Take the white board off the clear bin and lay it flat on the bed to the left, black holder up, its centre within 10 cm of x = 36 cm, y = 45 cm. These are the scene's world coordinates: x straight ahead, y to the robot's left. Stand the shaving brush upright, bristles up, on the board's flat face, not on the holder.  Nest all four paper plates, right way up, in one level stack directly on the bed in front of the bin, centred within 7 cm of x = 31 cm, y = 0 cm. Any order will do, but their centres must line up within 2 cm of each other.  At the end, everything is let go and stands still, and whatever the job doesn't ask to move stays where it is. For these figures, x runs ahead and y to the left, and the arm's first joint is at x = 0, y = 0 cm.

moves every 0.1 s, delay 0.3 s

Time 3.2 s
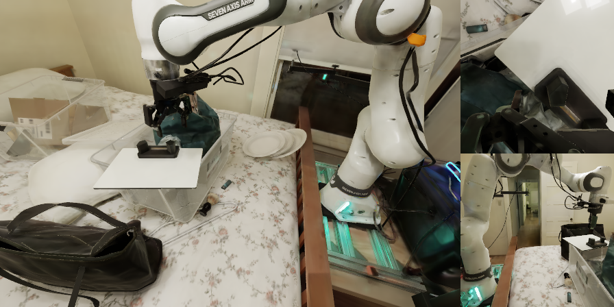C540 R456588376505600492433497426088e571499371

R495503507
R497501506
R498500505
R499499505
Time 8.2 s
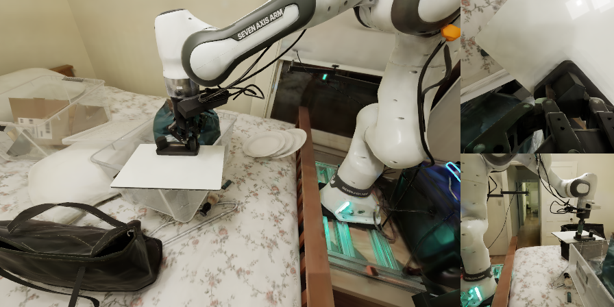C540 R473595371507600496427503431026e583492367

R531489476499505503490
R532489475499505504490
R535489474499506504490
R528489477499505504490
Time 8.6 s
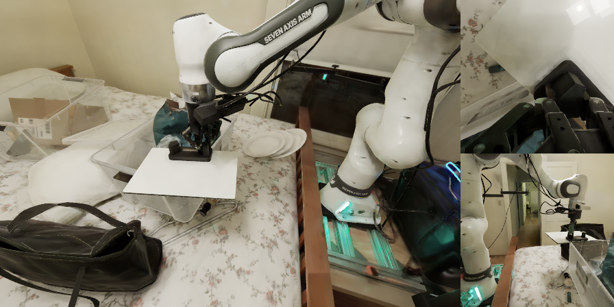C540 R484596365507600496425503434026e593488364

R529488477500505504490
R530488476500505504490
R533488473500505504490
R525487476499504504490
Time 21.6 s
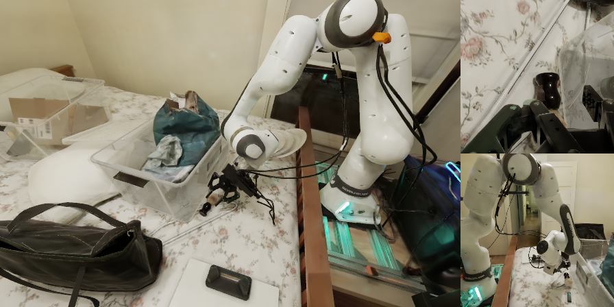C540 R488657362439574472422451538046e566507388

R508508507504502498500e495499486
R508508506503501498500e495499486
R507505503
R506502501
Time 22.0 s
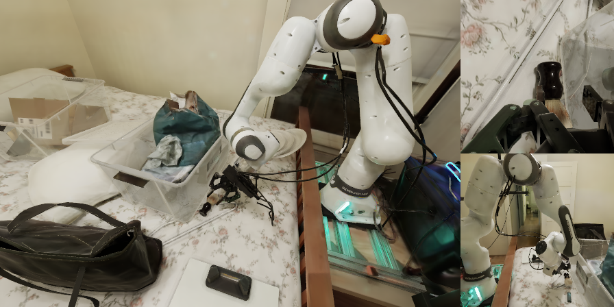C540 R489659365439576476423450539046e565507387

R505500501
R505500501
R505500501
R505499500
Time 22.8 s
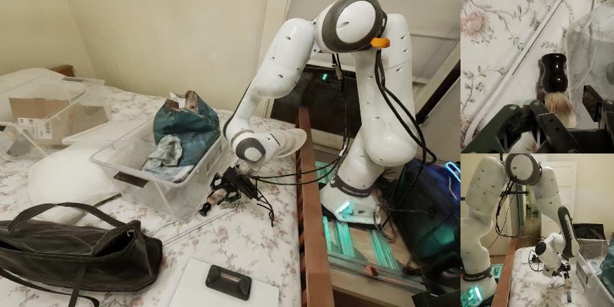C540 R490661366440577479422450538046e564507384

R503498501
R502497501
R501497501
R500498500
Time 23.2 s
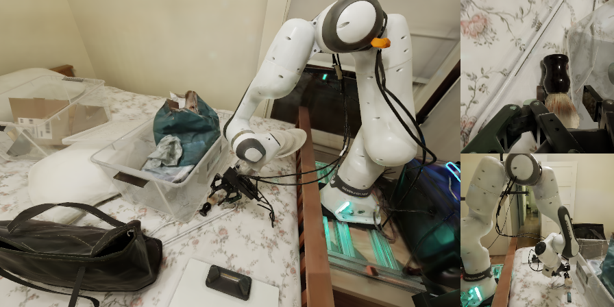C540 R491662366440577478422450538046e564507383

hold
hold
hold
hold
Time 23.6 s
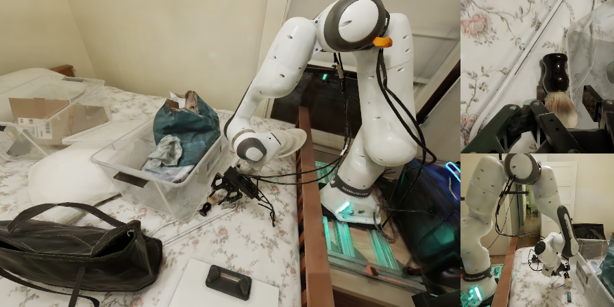C540 R491661366440577479422450538046e564507383

R497505498
R494509497501500499500
R488518496502500499500
R481527494503500499500
R477533494503499499500e468528487
R476538495503499498500e466532487
R479535496
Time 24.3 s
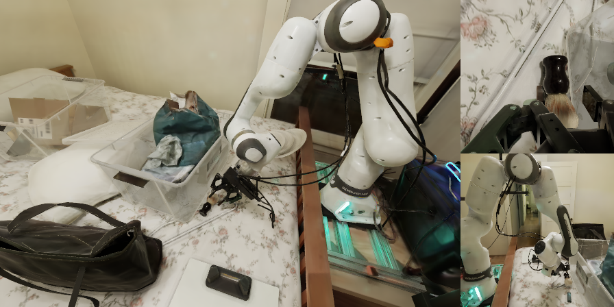C540 R491661365440577479422450539046e563507381

R482531497
R488524501
R492518504e487515499
R494514505e490512499
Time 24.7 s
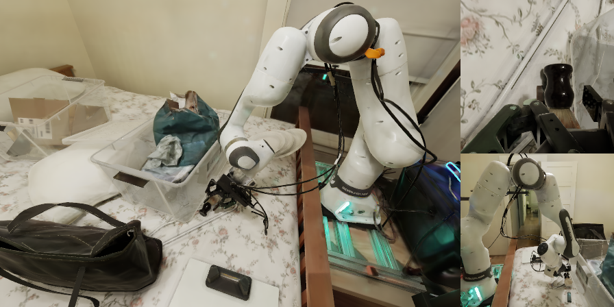C540 R486667362441578481422450536046e557512377

R495512503
R495511501
R496511501
R496510501500500500460
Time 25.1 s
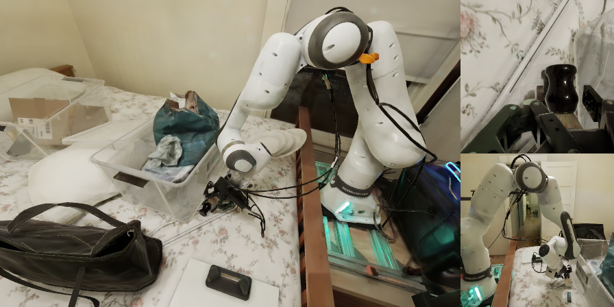C540 R484670363441579481421450537046e555514377

R498508501500500500460
R498505501500500500460
R500502500500499500463
R500502500500499500463e498500490
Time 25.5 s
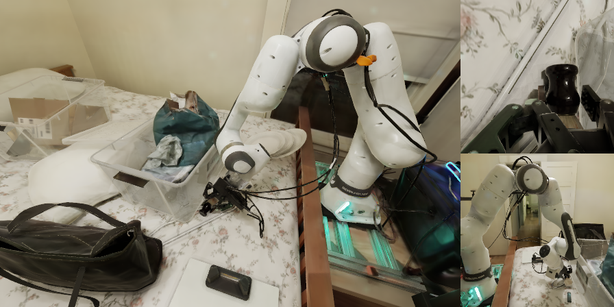C540 R483671363441579481421450537040e554515376

R501502500500499500463e498499488
R504497499
R509492499
R517482499
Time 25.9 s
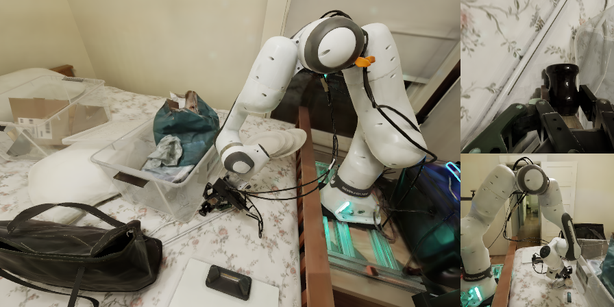C540 R483672363441579482422450537037e553516376

R525471500498499500490
R532460496496496498490
R533449493494494497490e544455498
R529447487491490495490e545457504
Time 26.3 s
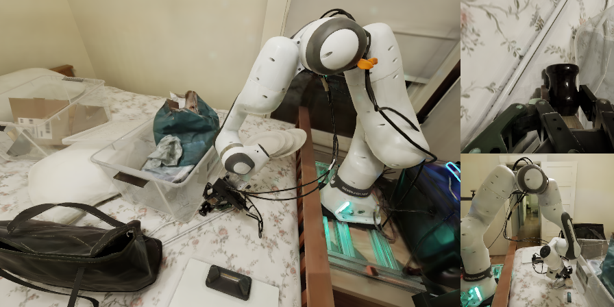C540 R483672363441579482421450537037e553516374

R526449482488488492490
R522454478487486490490
R519460477488485489490
R518465476493487487490
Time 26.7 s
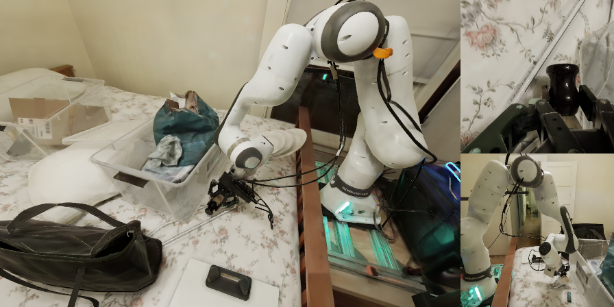C540 R490664360447580471416457534037e560509374

R517468473497489485490
R515468468504492483490
R513468468509494483490
R511472477511497488490
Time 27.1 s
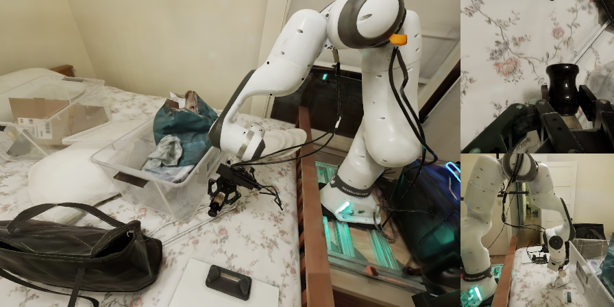C540 R493655352463581454407472524037e566503377

R509473478513498488490
R510478489511499492490
R509477489513499490490
R508480494511500492490
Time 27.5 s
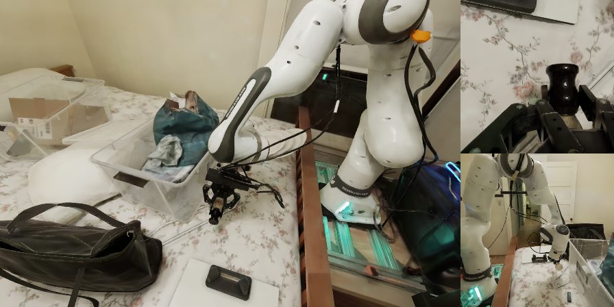C540 R494650341481588455402487516037e569500370

R508478486514499490490
R508475479516498488490
R505475473519497490490
R501475470521496493490
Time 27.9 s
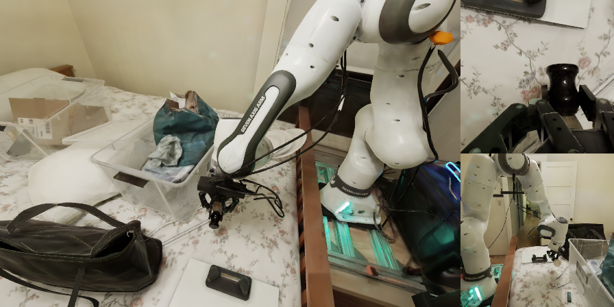C540 R494647337492594466401496513037e572498363

R499479470523495497490
R498483473525495500490
R496486475526494502490
R495489475526494503490
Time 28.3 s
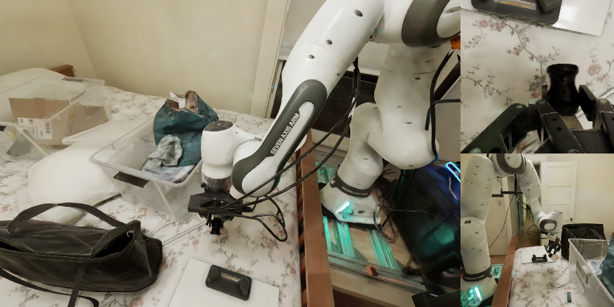C540 R495644328502599486400504508037e574497355

R492492475527494503490
R490494475527493503490
R488495474527493503490
R486495473527493504490
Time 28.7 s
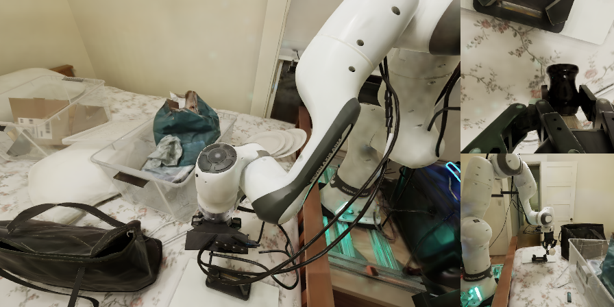C540 R496641318501599513400501502037e576497345

R485495473527493504490
R485494472528493504490
R485494471528493504490
R484494470528492504490
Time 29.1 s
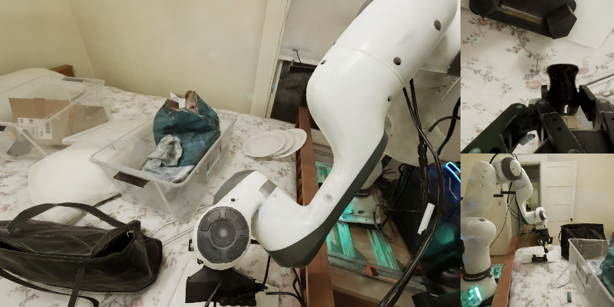C540 R495640310497593536400499495037e575501335

R484495469527492504490
R483495469527492503490
R482501469525493503490
R481508468523494503490
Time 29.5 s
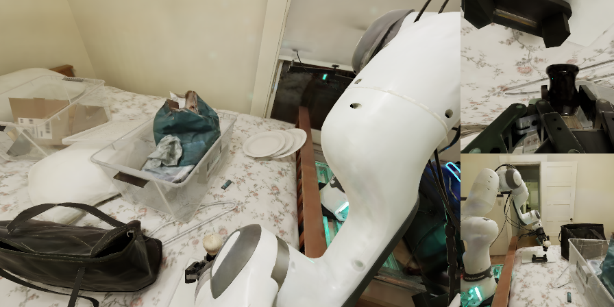C540 R494639300489578562401498485037e573512320

R481520470518496502490
R481528475513497501490
R482528481509498500490
R484524487506498499490
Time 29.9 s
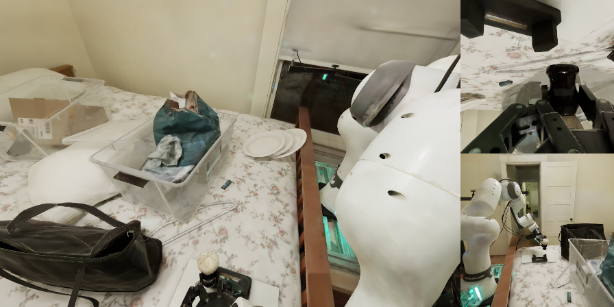C540 R492641291482560578402499478037e572527306

R486519491504499498490
R489513493503499497490
R491509495502499497490
R494506496501500497490
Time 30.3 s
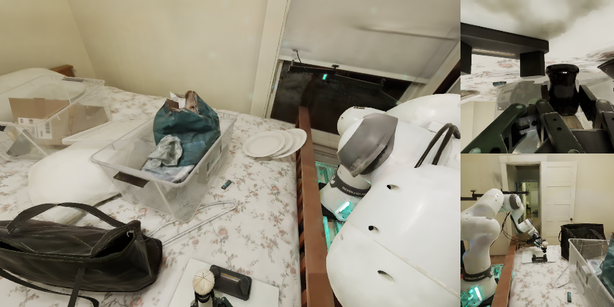C540 R489651285479553582403498476037e570544299

R496504497501500497490
R497503498501500496490
R499504499501500496490
R499504500501500496490
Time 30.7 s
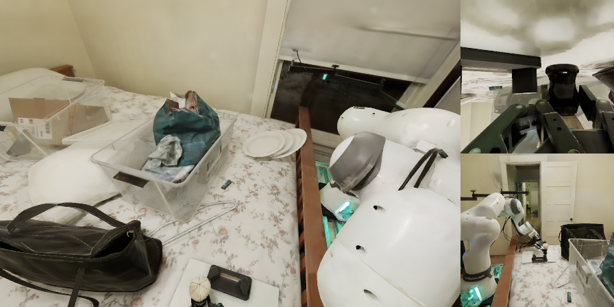C540 R487656283478552583403498476037e569551298

R500504501501500496490
R500501501501501496490
R500498501500501496490
R500496501500501496490e495499504
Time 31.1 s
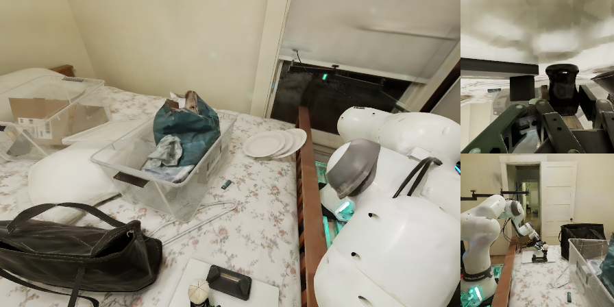C540 R486659283477551583403498475037e569554297

R501495501500501496490
R501495501500501496490
R501496501500501496490
R501497501500500496490
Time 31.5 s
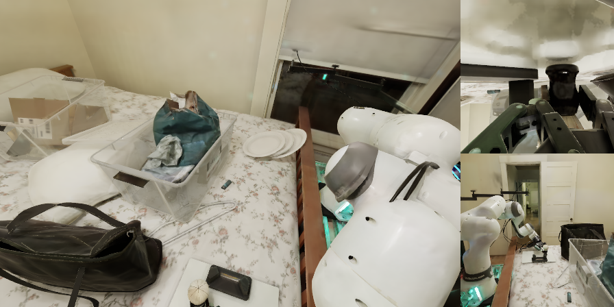C540 R486660283477551583403497475037e569556297

R501498501499500497490
hold
R500498501
R500497501
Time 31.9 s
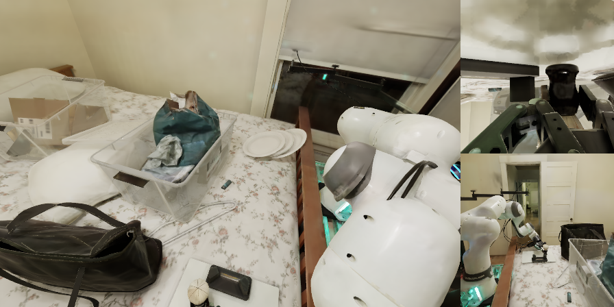C540 R486659283479551583403500476037e568556297

R500497500
R501497500
R501497501
R501498501
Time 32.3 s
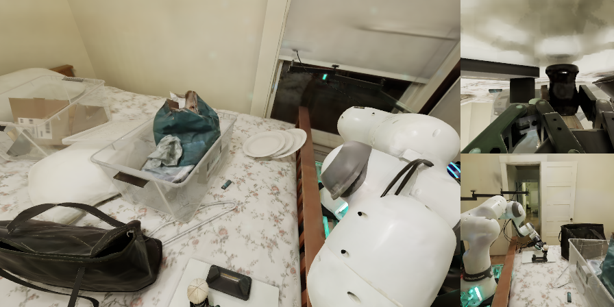C540 R486659283480552583403501476037e568556298

R501499502
R502500503
R502500503
hold
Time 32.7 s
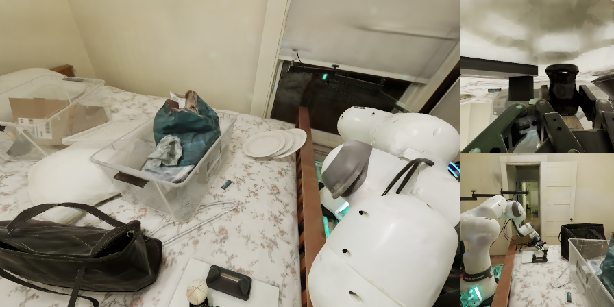C540 R486659283479552583403501475037e568555298

hold
hold
hold
R499501498
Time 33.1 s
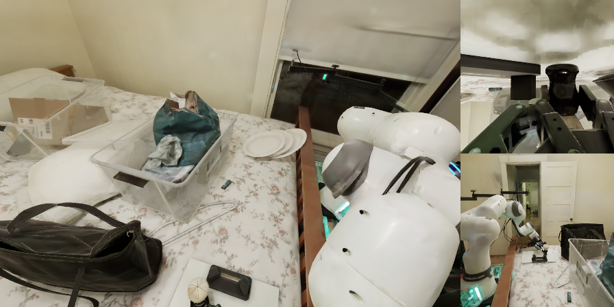C540 R486659284480552583403501476037e568555298

R499502498
R499502498
R499505498
R499508498
R499510499
R499513499
R498512499
R498511499
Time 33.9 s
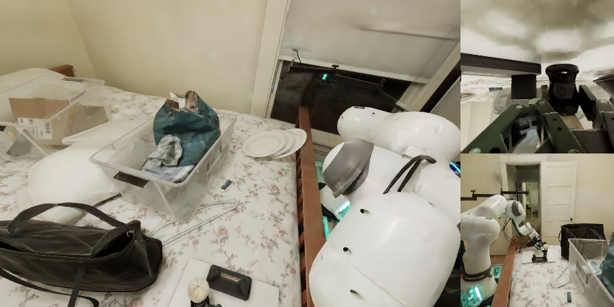C540 R486658283480552583403501475037e568554298

R498509499
R497508498
R497507498500501501539
R497507498500501501539
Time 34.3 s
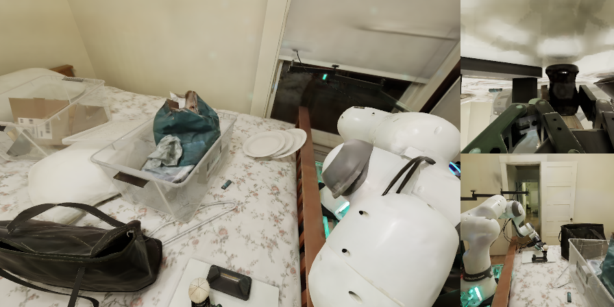C540 R487660284480552583403502475037e568555298

R497506498500501501539
R497505498500500501530
R497503498500500500520
R498501499500500500511
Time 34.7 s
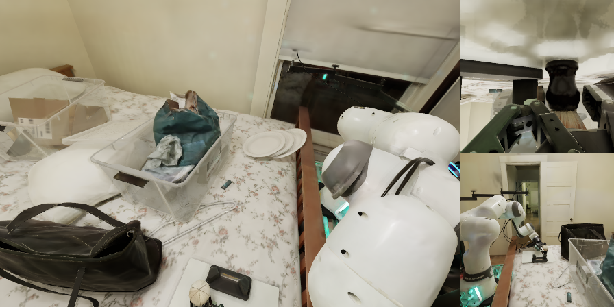C540 R487660284480552583403502475046e568555298

R499497497
R501494495
R504488488
R507484481
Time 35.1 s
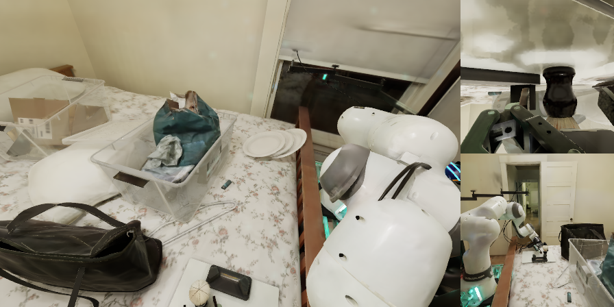C540 R486662283479552583403501475076e568557298

R512474476
R516468473
R520456477501501497500
R523447484501501496500
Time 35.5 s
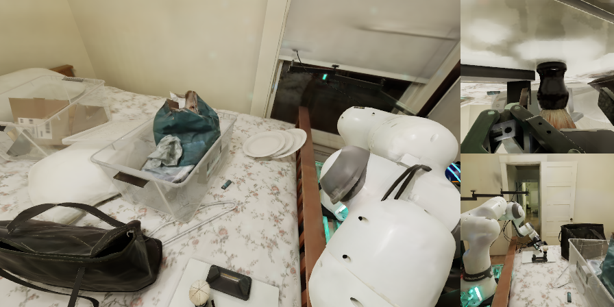C540 R485659279478552582403499475076e568558297

R526441498500501494500
R528437511500501491500
R531447529500500486500
R534458543500499482500
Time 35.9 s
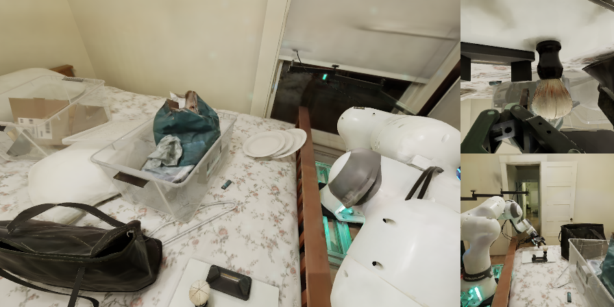C540 R488648272477551583403497475076e571555296

R532472543500499483500
R532484548499498482460
R531493550497497480460
R531498552497497479460
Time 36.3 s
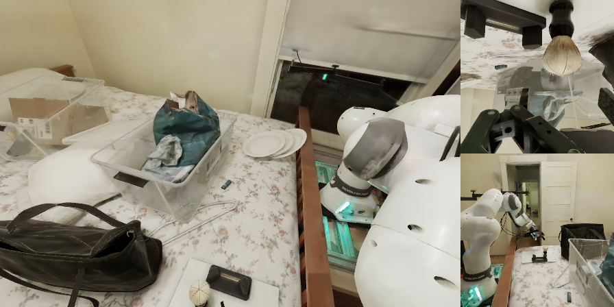C540 R492633276481552583403505475076e573542298

R531498554496497478470
R531497555496497478480
R531496553495496478491
R531495553495496478500
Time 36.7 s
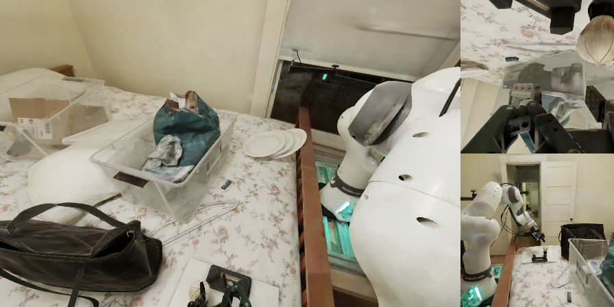C540 R496632288488553584406520474047e572530304

R532495552495496478500
R532495551495496479500
R532496551495497479500
R532496551495497479500
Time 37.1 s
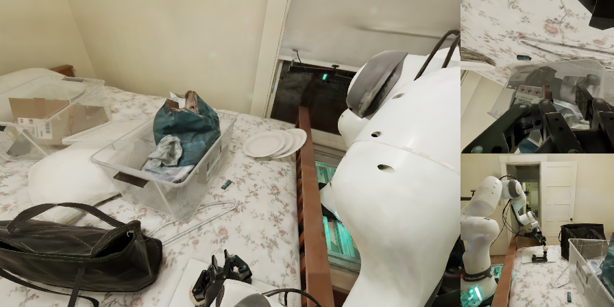C540 R500632303497555583412538472032e571521312

R531496550495497479500
R531496550495497479500
R531496549494496479500
R531496548494497479500
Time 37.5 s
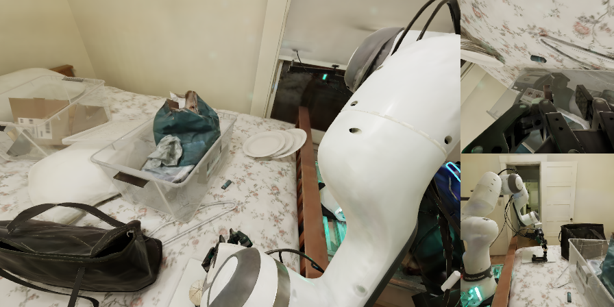C540 R504632318506556583421553470032e570515318

R530496548494497480500
R530496548495497480500
R529496548495497480500
R529498548495497481500
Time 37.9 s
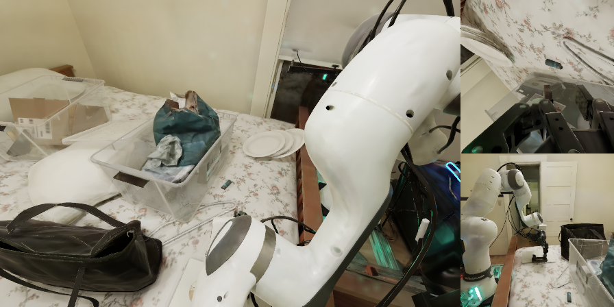C540 R509632332515554583434567467032e569511325

R527499549495497483500
R526499550495496484500
R521498537495497488500
R520498537496496489500
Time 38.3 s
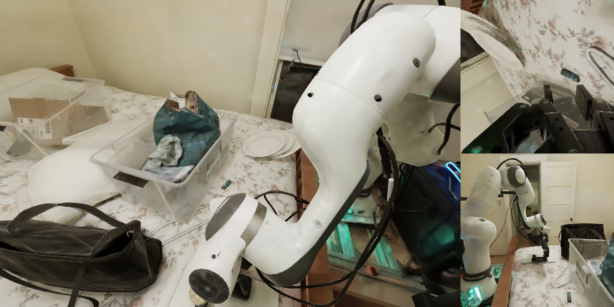C540 R514633346524552582448578466032e568509330

R520499539496496489500
R522501545496496488500
R519500537496497490500
R520501539496497490500
